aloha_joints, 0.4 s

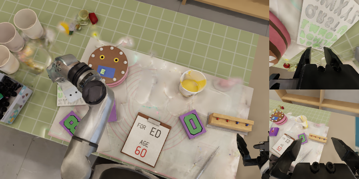R joints 39 -81 -77 -19 85 65 29, 235 -271 213, 71 32 -63, 38 -92 -4, 81. L joints -102 16 119 19 -43 -56 41, 273 319 27, 16 17 -97, -70 71 1, 32. Camera 78 9 924, 24 8 -97, 31 -95 0
[-1.780, 0.280, 2.075, 0.330, -0.744, -0.971, 0.718, 0.39, 0.687, -1.421, -1.336, -0.326, 1.483, 1.138, 0.498, 1.00]

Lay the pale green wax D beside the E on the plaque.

[-1.759, 0.279, 2.085, 0.339, -0.775, -0.958, 0.707, 0.40, 0.687, -1.421, -1.336, -0.326, 1.483, 1.138, 0.498, 1.00]
